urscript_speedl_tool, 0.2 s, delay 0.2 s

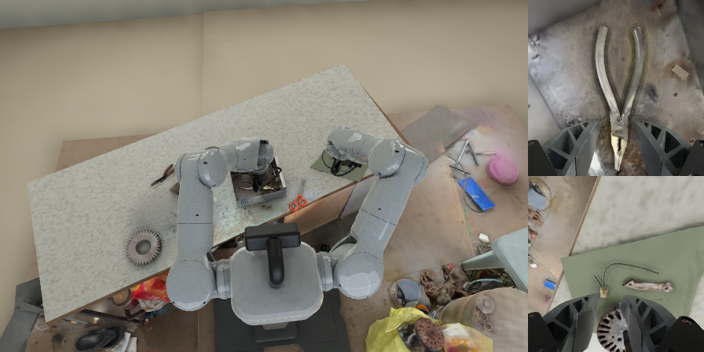R 314 1156 671, 27 94 22, -79 8 61, 26. L -44 1211 593, 0 100 -2, 18 2 98, 31. Camera 1235, -2 88 47, 100 2 0

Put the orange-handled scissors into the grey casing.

speedl(in_tool([0.000, 0.000, 0.000, 0.00, 0.00, 0.00]), a=5) # right
rq_move(171) # right
speedl(in_tool([0.067, -0.044, -0.185, 0.00, 0.01, 0.02]), a=5) # left
rq_move(93) # left
